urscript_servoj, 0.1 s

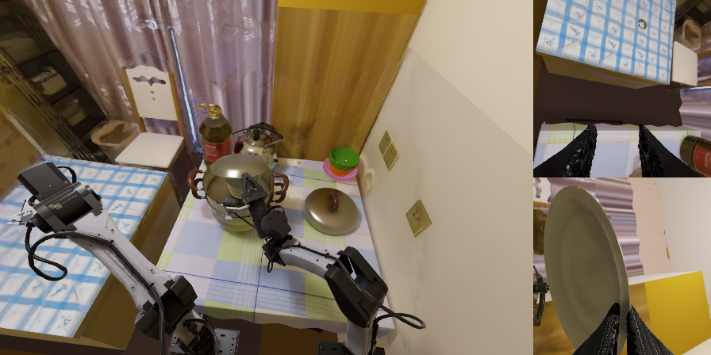R joints 49 108 68 66 17 -101, 389 149 356, 78 46 42, -39 -16 91, 8. L joints 60 88 119 -79 0 -44, 176 535 372, 33 58 -75, 89 7 45, 37. Camera -99 53 870, 69 4 -72, 9 -100 3
servoj([0.8627, 1.8867, 1.1908, 1.1489, 0.2926, -1.7554]) # right
rq_move(233) # right
servoj([1.0415, 1.5342, 2.0786, -1.3837, 0.0031, -0.7594]) # left
rq_move(155) # left

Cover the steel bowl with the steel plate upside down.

servoj([0.8380, 1.9643, 1.1685, 1.3506, 0.2588, -1.7523]) # right
rq_move(255) # right
rq_move(153) # left
